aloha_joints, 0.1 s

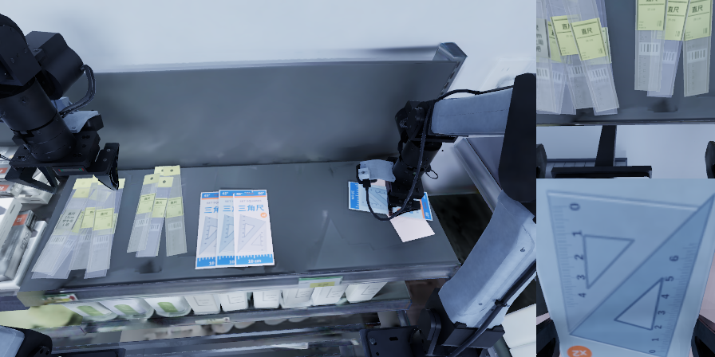R joints -8 107 64 -48 1 -85, 313 -355 16, -1 -2 -100, 97 -23 0, 81. L joints -11 90 85 -85 0 -11, 262 260 186, -2 0 -100, 0 -100 0, 97. Camera -58 -19 588, 62 -6 -79, -7 -100 2
[-0.193, 1.575, 1.479, -1.491, -0.002, -0.191, 0.99, -0.134, 1.870, 1.121, -0.830, 0.017, -1.476, 0.82]

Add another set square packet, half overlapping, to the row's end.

[-0.193, 1.575, 1.479, -1.491, -0.002, -0.191, 1.00, -0.135, 1.864, 1.123, -0.835, 0.012, -1.478, 0.77]
